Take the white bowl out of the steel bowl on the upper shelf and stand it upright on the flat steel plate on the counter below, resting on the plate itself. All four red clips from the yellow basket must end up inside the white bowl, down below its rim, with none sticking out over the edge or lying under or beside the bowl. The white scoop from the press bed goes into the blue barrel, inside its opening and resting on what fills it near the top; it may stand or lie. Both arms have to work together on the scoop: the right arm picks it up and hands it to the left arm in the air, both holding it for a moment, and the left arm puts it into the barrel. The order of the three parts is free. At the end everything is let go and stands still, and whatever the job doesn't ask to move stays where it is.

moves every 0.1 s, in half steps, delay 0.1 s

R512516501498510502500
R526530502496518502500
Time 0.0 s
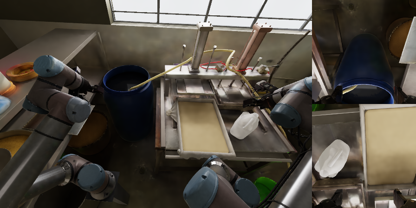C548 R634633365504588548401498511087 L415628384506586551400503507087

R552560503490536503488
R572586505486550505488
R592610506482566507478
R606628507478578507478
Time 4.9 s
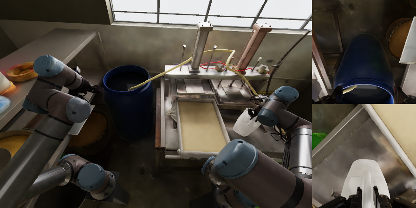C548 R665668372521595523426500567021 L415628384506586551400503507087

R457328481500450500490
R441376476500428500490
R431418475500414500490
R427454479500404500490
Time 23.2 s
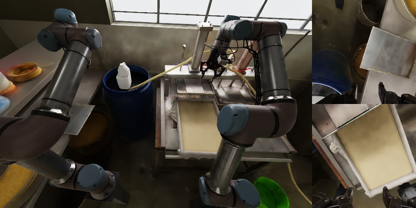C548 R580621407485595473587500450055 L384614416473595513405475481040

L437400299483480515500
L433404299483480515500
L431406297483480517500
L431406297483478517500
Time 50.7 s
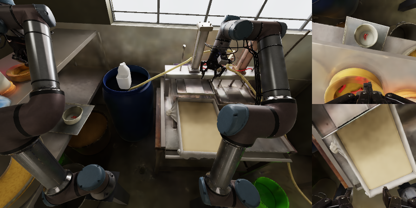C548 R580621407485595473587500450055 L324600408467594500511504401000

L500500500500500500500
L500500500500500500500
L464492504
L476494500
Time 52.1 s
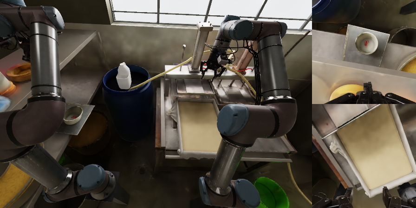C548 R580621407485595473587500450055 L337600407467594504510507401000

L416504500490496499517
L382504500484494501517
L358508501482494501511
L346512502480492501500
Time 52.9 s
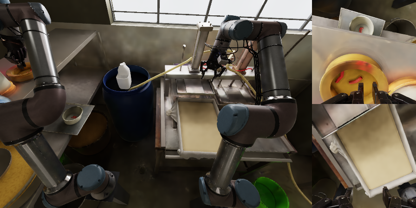C548 R580621407485595473587500450055 L312601408467594491514495401017

L472506498
L486504497
L492502497
L496500498
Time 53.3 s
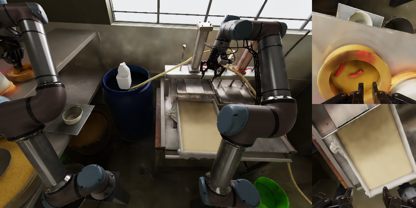C548 R580621407485595473587500450055 L308602408467594489514493401017

hold
hold
hold
hold
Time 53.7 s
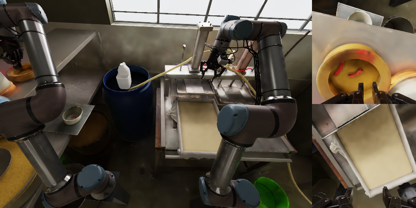C548 R580621407485595473587500450055 L307603407467594488514493401017

L500500502500510498500
L500500506498520498500
L497500508496536496500
L499498510496548494500
L497496510494558494500
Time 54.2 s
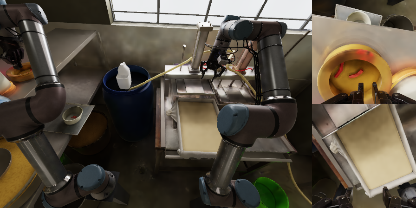C548 R580621407485595473587500450055 L307603408467594490507492401017

L499498512494564494500
L497498512494566494500
L499498514495568492500
L499496514495568492500
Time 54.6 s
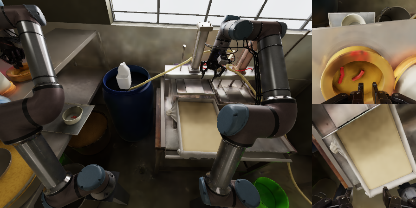C548 R580621407485595473587500450055 L307603410468595496481489402017

L499496514493568491500
L499496512493568491500
L497496512492568493500
L497498514494568494500
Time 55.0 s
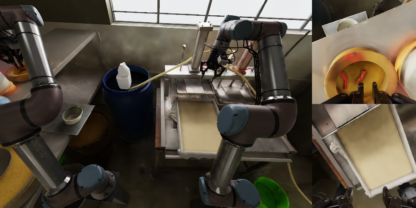C548 R580621407485595473587500450055 L307603411472596501454488412017

L497500516495568492500
L497500516495568492500
L497500514493568491500
L499500512494560494500
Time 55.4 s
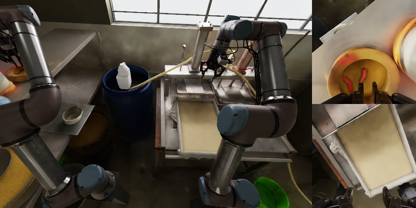C548 R580621407485595473587500450055 L306602413476597506431487429017

L499500510494552494500
L499500508496536496500
L500500506498524498500
L500500504498514498500
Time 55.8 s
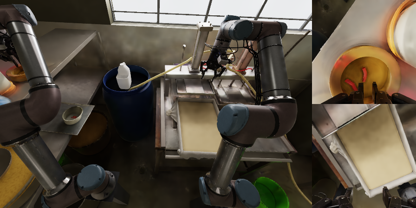C548 R580621407485595473587500450055 L306602414480598509416488446017

L500500502500506500500
hold
hold
hold
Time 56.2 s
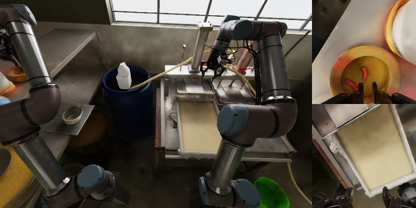C548 R580621407485595473587500450055 L306603414481598509414488450017

hold
hold
hold
hold
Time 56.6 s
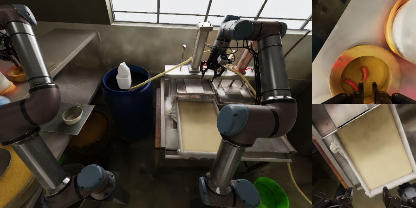C548 R580621407485595473587500450055 L306602414481598509414488450017

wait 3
L500522502494502494500
L500542504487502489500
L498564504481502483500
L494578502477500480500
L494576500481500483500
L492572499487500487500
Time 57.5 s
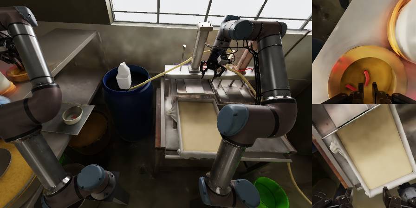C548 R580621407485595473587500450055 L306608414486599503413490451017

L494558500491500491500
L494546500494500496500
L496530500
L498518498
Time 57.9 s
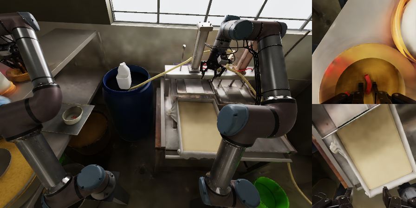C548 R580621407485595473587500450055 L305616415490600499413491451017

L498512498
L498506498
L498504498
L498504498
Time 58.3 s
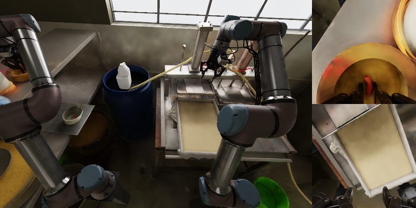C548 R580621407485595473587500450055 L305617415490600499413491451017

L498504498
L498504498
L498504498
L498504498
L498504498
hold
L498502498
hold
L498502498500500498483
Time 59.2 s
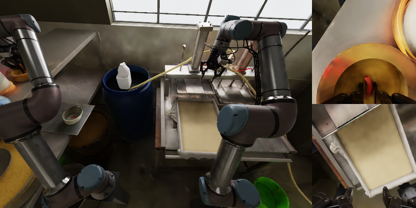C548 R580621407485595473587500450055 L305617415490600499413491451017

L498502500500500498483
L498502500500500500483
hold
L498502500500500500489
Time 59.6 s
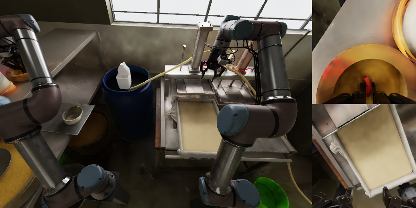C548 R580621407485595473587500450055 L305617414491600499413491451011

L498502500500500500492
L498502500500500500492
L500502500500500500492
hold
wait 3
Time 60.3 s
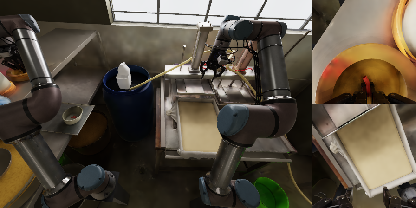C548 R580621407485595473587500450055 L305617414491600499413491451008

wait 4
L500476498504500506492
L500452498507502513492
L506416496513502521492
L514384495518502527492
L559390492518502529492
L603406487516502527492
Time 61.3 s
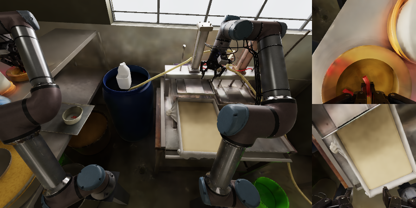C548 R580621407485595473587500450055 L305610414484599503413487452006

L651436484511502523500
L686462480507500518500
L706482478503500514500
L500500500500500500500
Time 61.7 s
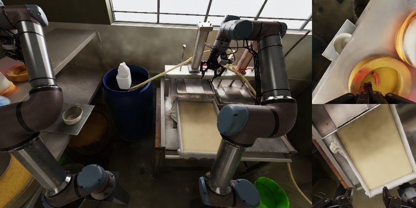C548 R580621407485595473587500450055 L318601413475596508415482451001

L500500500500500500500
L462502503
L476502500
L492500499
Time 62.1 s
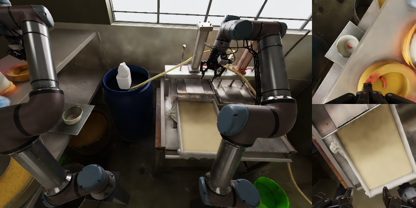C548 R580621407485595473587500450055 L325600412473596508415480451001

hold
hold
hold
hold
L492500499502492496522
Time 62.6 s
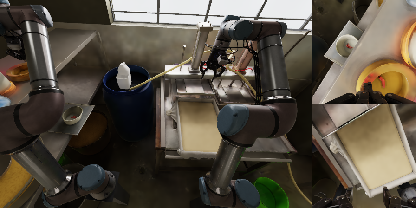C548 R580621407485595473587500450055 L324600412473596508415480451001

L482502497505484492522
L468504494507472486522
L456506493509462483522
L446508492511454479515
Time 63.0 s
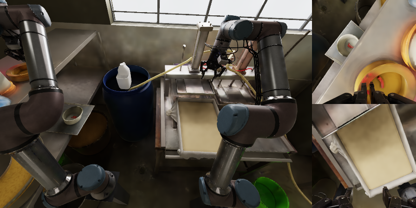C548 R580621407485595473587500450055 L322600412475597508417484446015

L438510492514450477500
L434512494514450477500
L432514496514452477500
L436514500511458481500
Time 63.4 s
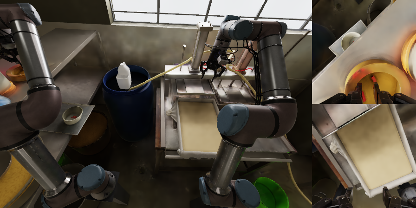C548 R580621407485595473587500450055 L315601411483598509429494430022

L440514502509464483500
L456510501507476488500
L472508502505484492500
L484504501502492496500
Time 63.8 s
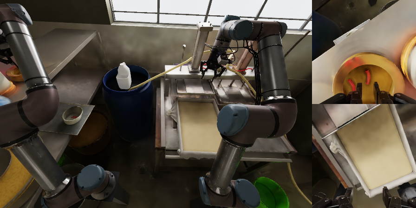C548 R580621407485595473587500450055 L309603412488599511439501421022

L492504499
L496502500
hold
hold
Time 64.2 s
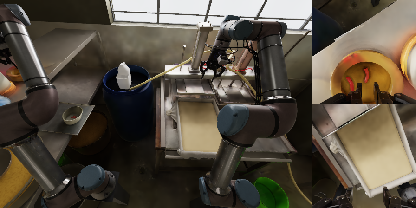C548 R580621407485595473587500450055 L307603412489599512442503419022

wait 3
L504518502494498494500
L506536502489498489500
L506556502483498485500
L504570502481500481500
L502570500481500483500
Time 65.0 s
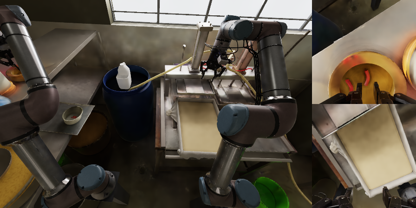C548 R580621407485595473587500450055 L307607412493599508443502418022

L502568500483500485500
L500554500489500489500
L500542500492500493500
L500530500
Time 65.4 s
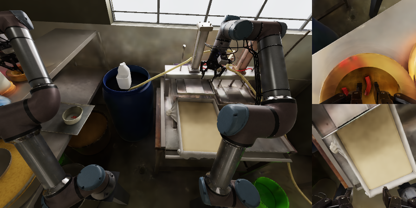C548 R580621407485595473587500450055 L307615412499600501443500418022

L500520500
L502506498
L502504498
L502504498
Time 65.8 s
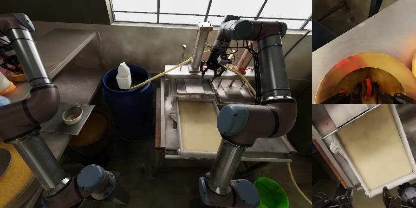C548 R580621407485595473587500450055 L307618412500600500443500418022

hold
hold
hold
hold
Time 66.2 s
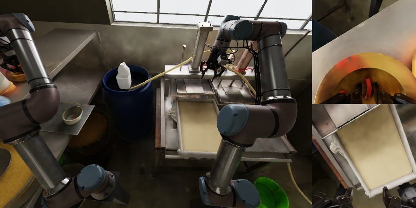C548 R580621407485595473587500450055 L307618412500600500443500418022

hold
hold
hold
L500502498
L500500498
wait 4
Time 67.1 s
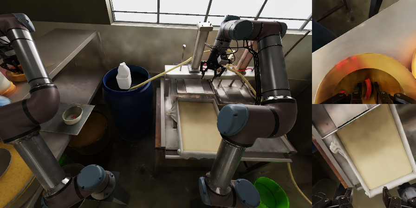C548 R580621407485595473587500450055 L307618412500600499443500418022

hold
L500502500500500500478
L500502500500500500478
L500502500500500500478
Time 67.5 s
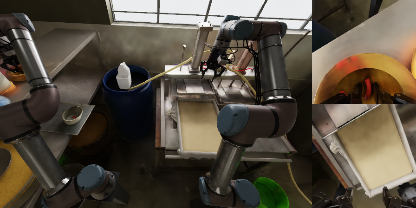C548 R580621407485595473587500450055 L307618412500600499443500418022

hold
L502502502500500500485
L502498500500500500492
L502498502500500500492
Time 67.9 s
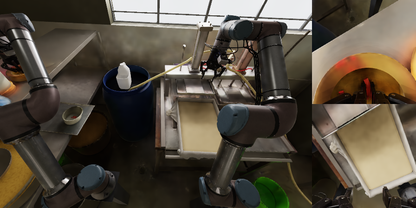C548 R580621407485595473587500450055 L307617412500600499443500418009

L502498500500500500492
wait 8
L500496500
L500494500
L500492500
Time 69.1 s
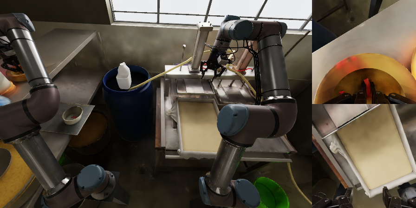C548 R580621407485595473587500450055 L307617412500600499443500418009

L498494502
hold
L498498502
hold
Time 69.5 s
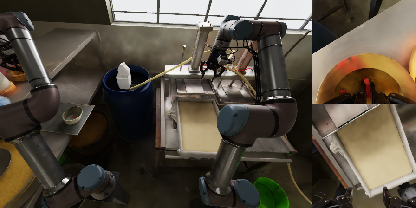C548 R580621407485595473587500450055 L307616412500600500443500418009

hold
hold
hold
hold
